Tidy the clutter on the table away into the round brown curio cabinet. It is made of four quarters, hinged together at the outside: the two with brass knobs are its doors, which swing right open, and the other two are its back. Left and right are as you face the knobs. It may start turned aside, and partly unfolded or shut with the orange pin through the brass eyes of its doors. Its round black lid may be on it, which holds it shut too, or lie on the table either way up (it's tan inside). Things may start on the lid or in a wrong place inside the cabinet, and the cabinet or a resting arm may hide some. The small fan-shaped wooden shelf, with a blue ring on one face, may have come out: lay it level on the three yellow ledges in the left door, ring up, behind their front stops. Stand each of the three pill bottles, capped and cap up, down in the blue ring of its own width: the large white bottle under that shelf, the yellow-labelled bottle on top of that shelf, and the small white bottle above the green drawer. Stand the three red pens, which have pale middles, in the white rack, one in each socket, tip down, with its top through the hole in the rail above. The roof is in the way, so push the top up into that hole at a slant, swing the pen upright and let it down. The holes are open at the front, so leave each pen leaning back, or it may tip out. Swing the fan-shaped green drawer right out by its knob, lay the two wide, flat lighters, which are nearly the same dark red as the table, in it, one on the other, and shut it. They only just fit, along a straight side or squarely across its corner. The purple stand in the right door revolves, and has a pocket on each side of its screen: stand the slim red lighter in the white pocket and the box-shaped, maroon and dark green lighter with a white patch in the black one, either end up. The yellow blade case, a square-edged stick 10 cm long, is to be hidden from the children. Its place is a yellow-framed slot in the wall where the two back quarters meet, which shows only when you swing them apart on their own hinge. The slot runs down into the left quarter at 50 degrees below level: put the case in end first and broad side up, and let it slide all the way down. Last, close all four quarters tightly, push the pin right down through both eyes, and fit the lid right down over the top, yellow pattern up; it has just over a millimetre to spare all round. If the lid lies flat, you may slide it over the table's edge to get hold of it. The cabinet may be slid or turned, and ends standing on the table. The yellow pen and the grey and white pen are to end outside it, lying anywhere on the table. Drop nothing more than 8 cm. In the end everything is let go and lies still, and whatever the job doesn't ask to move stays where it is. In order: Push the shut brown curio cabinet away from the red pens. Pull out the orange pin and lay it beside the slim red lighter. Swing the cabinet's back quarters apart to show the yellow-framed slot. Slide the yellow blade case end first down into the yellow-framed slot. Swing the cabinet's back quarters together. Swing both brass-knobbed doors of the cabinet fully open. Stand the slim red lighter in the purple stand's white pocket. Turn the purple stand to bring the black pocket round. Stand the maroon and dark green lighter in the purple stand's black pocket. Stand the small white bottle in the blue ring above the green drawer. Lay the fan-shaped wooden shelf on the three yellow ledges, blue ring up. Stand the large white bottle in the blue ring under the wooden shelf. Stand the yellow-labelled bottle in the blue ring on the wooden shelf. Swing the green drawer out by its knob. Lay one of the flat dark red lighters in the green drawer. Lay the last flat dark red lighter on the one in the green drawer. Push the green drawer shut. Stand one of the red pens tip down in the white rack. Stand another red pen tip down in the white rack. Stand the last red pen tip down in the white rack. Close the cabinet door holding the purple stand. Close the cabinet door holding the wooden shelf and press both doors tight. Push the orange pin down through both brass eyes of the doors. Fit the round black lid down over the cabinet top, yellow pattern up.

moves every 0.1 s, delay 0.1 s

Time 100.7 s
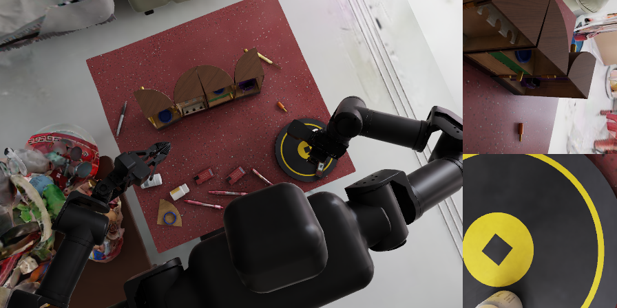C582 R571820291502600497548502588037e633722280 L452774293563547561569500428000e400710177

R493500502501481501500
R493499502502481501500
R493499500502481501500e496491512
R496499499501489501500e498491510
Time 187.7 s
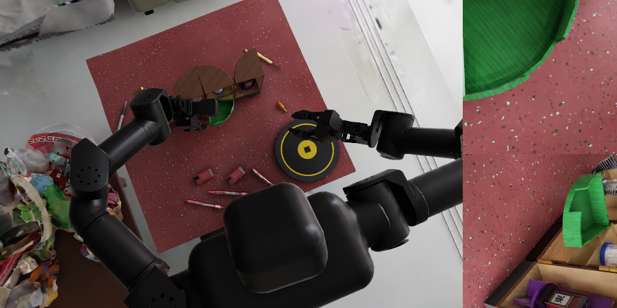C582 R549803316422557525530500595039e643702276 L476812318534594499499500400020e421706255

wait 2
L500501498
L500501498
L493484492499498500500
L486467486499495501500
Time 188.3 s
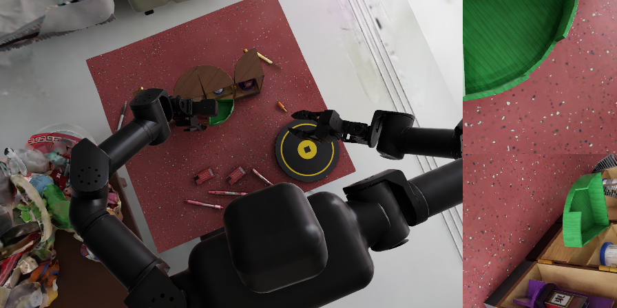C582 R549803316422557525530500595039e643702276 L475811317534594499499500400023e420705254

L489480478500492503531
L499501470500491503531e483502481
L504514461498491503524e487512482
L504510475499494501509
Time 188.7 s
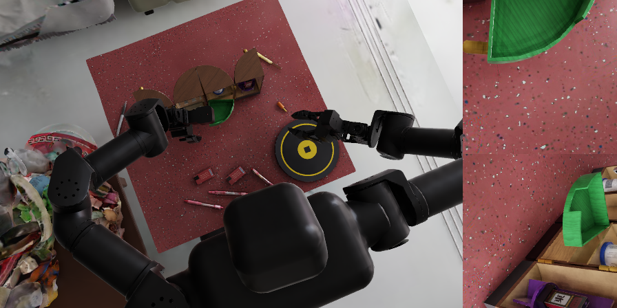C582 R549803316422557525530500595039e643702276 L471807308530595503511500401048e413701248

L505509476499494501500
L501512472499490503500
L503515462498490503500
L504509475499495501500
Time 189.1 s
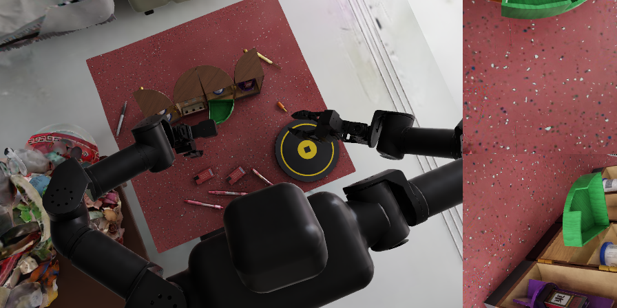C582 R549803316422557525530500595039e643702276 L472812298526597506523499403053e410705243

L503509476499494501500
L501512472499490503500
L503514464498490503500
L503509475499494501500
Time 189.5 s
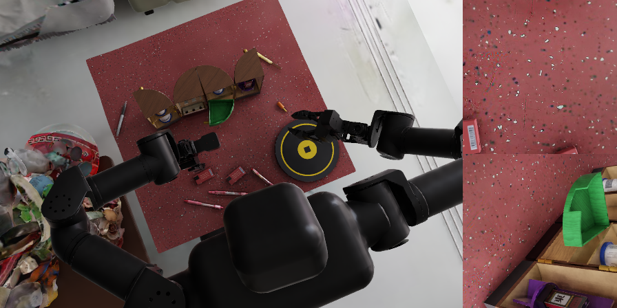C582 R549803316422557525530500595039e643702276 L472816287521597507535500406053e408710239

L502507480499495501500
L501507483499495502500
L503507482499495501500e500516489
L502506485499496501500e499515488
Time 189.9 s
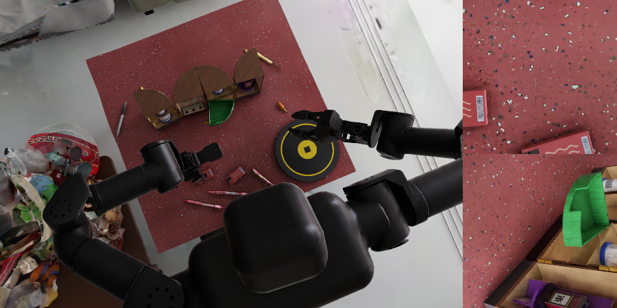C582 R549803316422557525530500595039e643702276 L472819279518598508542500409053e408714235

L502505487499497500500
L502504490499497500500
L500503491
L501503492500498500500
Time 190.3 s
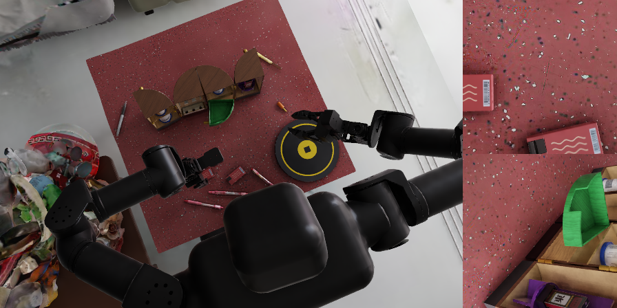C582 R549803316422557525530500595039e643702276 L473821275517598508546499411053e408719232

L501503492500498501500
L501503491499498501500
L501502495
L501501498
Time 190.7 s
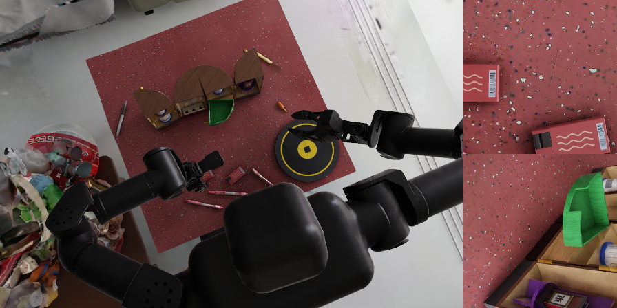C582 R549803316422557525530500595039e643702276 L473822272515599508548500413053e408720231

hold
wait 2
L501514501
L502528502
L503533498
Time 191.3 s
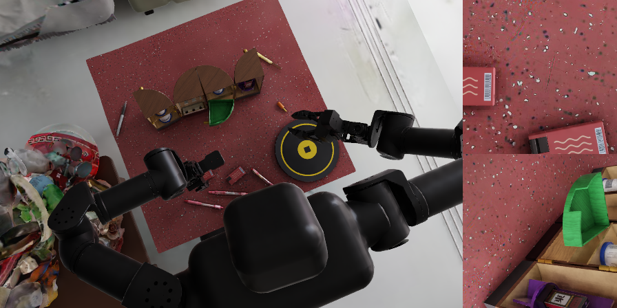C582 R549803316422557525530500595039e643702276 L473826273515598509549501413053e409722231

L503530498
L502521499
L501514498
L501507499500500500463
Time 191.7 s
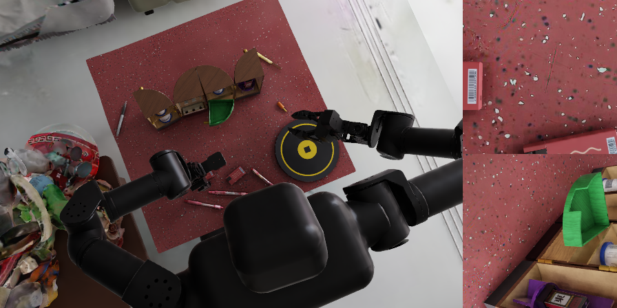C582 R549803316422557525530500595039e643702276 L474836274515598508549500413053e412726233

L501503498500500500463
L500501499500500500470
L500499499500500500483
L500499499500500500483
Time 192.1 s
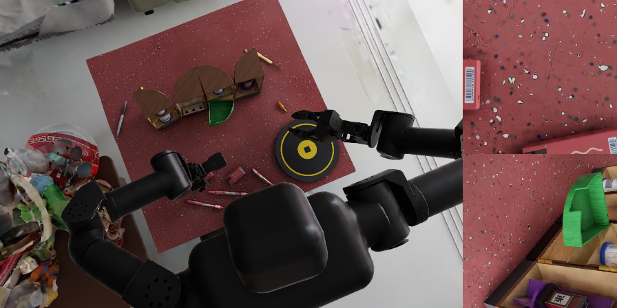C582 R549803316422557525530500595039e643702276 L474836273515598509549500413034e412727233

L500499499500500500483
L499478501
L500456502
L505446519501498500490
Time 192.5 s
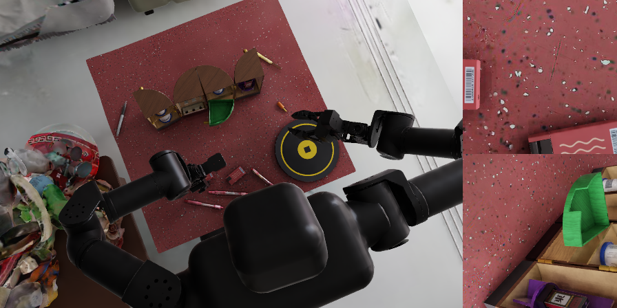C582 R549803316422557525530500595039e643702276 L474831272515599507549499413034e411725233

L508449528502497500490e502491511
L511454537503496500490e508493518
L513457538502496499490
L513462544502495500490
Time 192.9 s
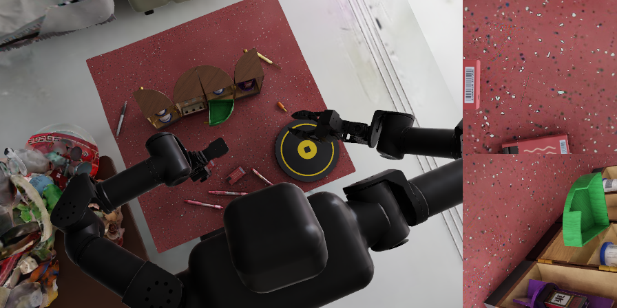C582 R549803316422557525530500595039e643702276 L477812282515599508553500415034e412720238

L512466548502494501490
L512476543501494500490e519481532
L510482539501495500490e517477528
L505486536501495502490
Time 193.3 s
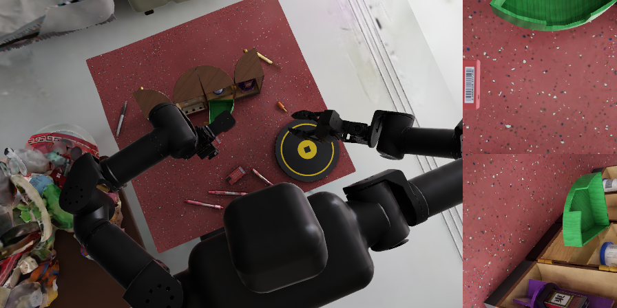C582 R549803316422557525530500595039e643702276 L483800298514598511559500419034e419716249

L509491536501495501490
L510496536501495501490
L509499533501495500490e521483521
L506499521500497500490e513481514
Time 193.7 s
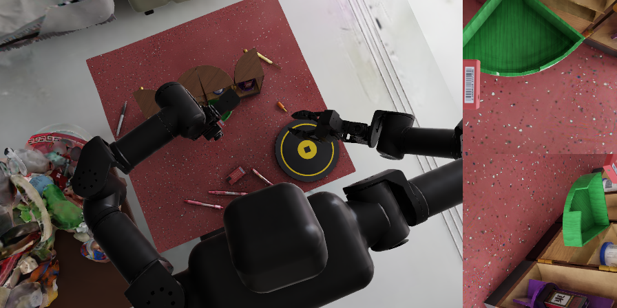C582 R549803316422557525530500595039e643702276 L486797312512598513565502424034e427711258

L500502517500498502490
L503505516500498501490
L504505516
L503505513500498500490
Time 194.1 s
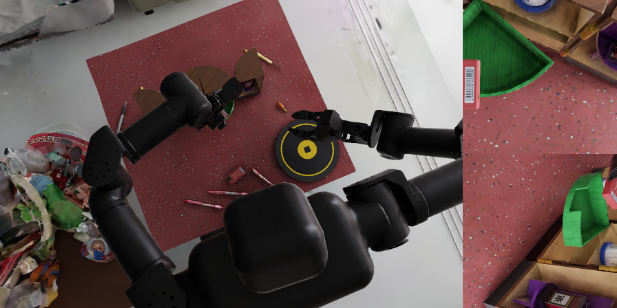C582 R549803316422557525530500595039e643702276 L488798319511598513567502426034e432707263

L503504510
L503503508e507493505
L503503506500499500490e506493505
L500502508
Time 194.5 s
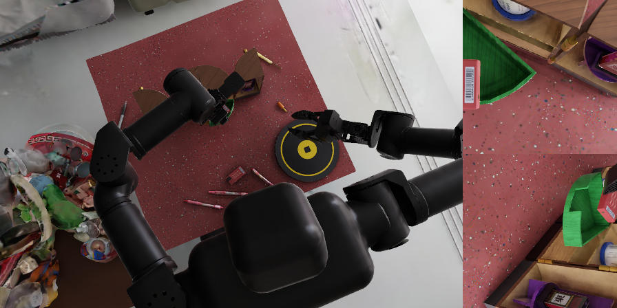C582 R549803316422557525530500595039e643702276 L490800323511598514568502427034e436707265

L500503507500499501490
L502502507
L501501504
hold
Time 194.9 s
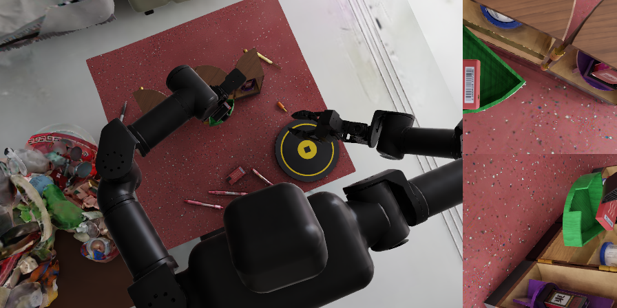C582 R549803316422557525530500595039e643702276 L490801326510599514569503428034e438706266

hold
hold
L501509503501496500490
L501516504501493501490
L503515500500495500490
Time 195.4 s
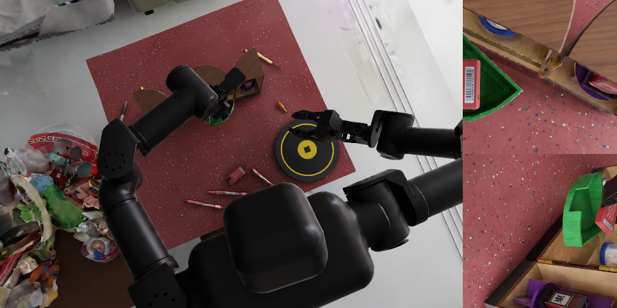C582 R549803316422557525530500595039e643702276 L489803327509598515571504430034e439707266

L503512500
L502511501
L501511499
L501507498
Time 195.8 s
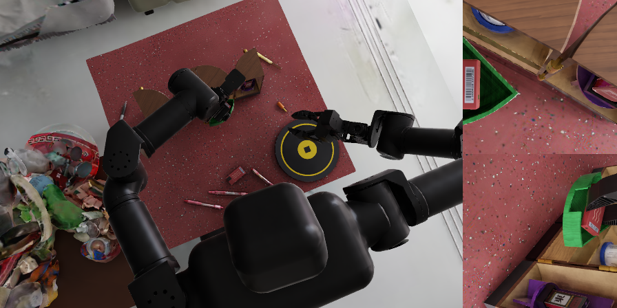C582 R549803316422557525530500595039e643702276 L490807328509598516573504432034e440711266

L501506499
L501507499
L501508499
L501509498
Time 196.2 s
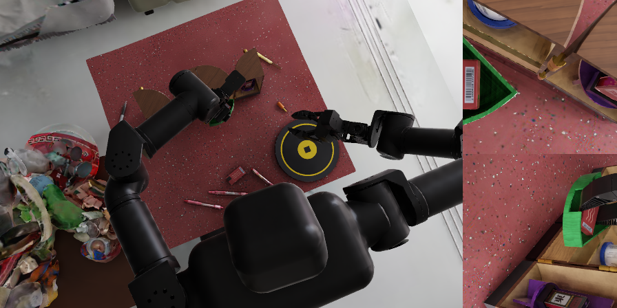C582 R549803316422557525530500595039e643702276 L490810327509598516573504432034e441712266

L501507499
L501504498
hold
hold
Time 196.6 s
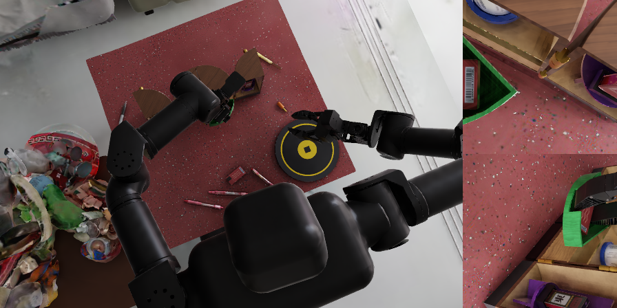C582 R549803316422557525530500595039e643702276 L490812327509598516573504432034e442713266

hold
L500501499500500501514
L500500499500500500507
L500500500500500500505
hold
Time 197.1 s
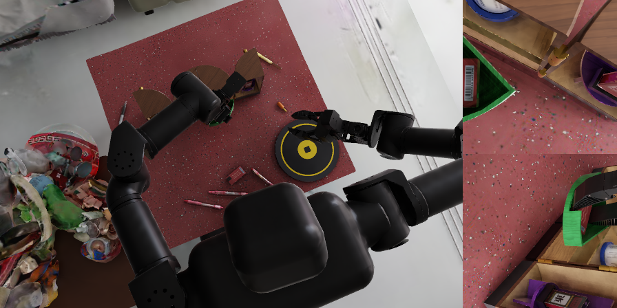C582 R549803316422557525530500595039e643702276 L491812327509598516573504432040e442713266

hold
hold
L499486500
L499471499
L502466495501500499514
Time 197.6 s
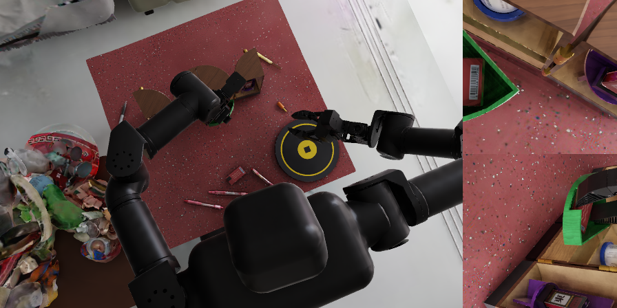C582 R549803316422557525530500595039e643702276 L490809326508599515574504432040e441712266

L505471487500501499514
L506491475499502499511
L508506471
L508516465499502499500
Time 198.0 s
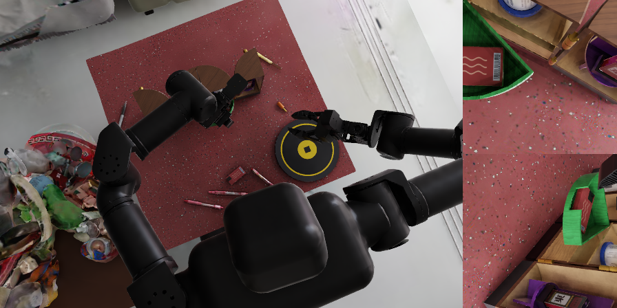C582 R549803316422557525530500595039e643702276 L491801320508598515573504432053e436710264

L507509478
L506509478500502499500
L507511473500502499500
L509516463498503499500
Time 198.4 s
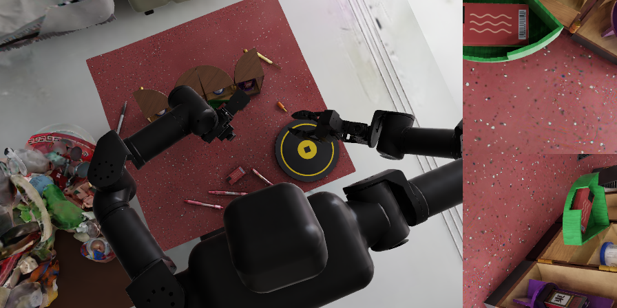C582 R549803316422557525530500595039e643702276 L493806310509598515571504430053e432714260

L506510478
L506510478
L507511474500501499500
L509516463499502498500
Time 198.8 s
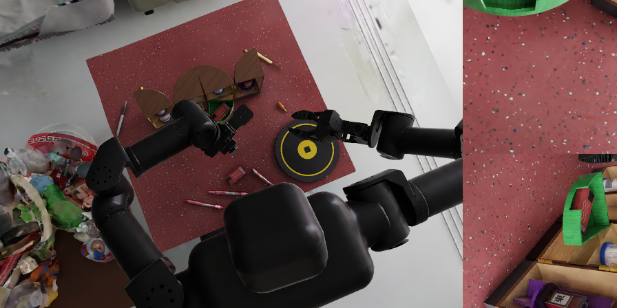C582 R549803316422557525530500595039e643702276 L496810300510598514570503429053e429719257

L505509477
L505509477499502499500
L507511474
L508515466499502499500
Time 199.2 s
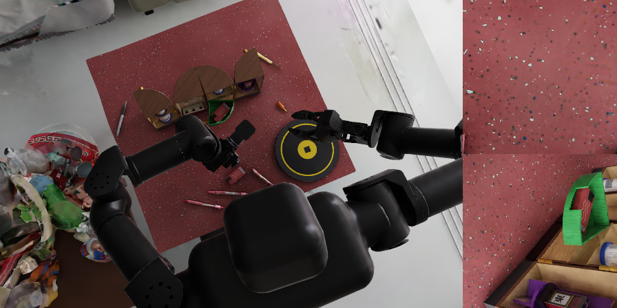C582 R549803316422557525530500595039e643702276 L498815290512598514568502427053e427723253

L506510476
L504507482
L504506484500501500500
L504507482
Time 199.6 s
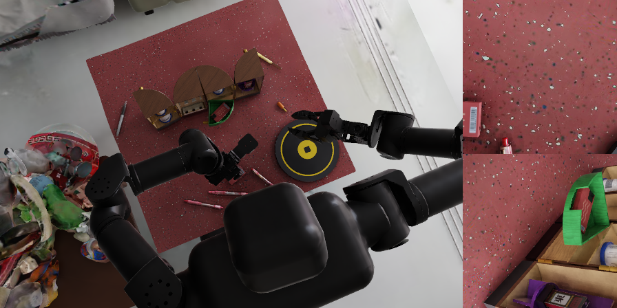C582 R549803316422557525530500595039e643702276 L500819281512598513567501426053e426727249

L503505486499501499500
L502504489
L503504491
L503503492
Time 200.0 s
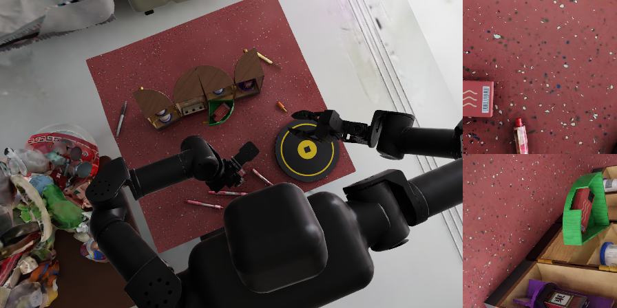C582 R549803316422557525530500595039e643702276 L501821276513598512566500425053e425729247

L502503492
L502503493
L502503493500501500500
L501501495
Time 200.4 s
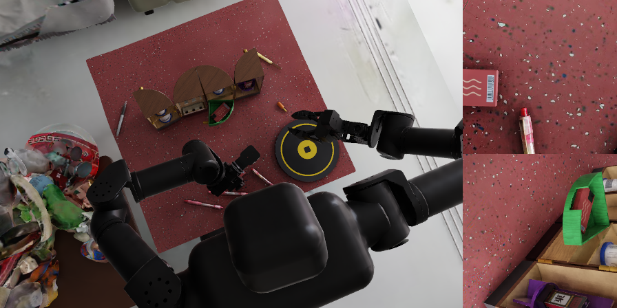C582 R549803316422557525530500595039e643702276 L502822273513598512566500425053e425731246

L501500498e500504496
hold
hold
hold
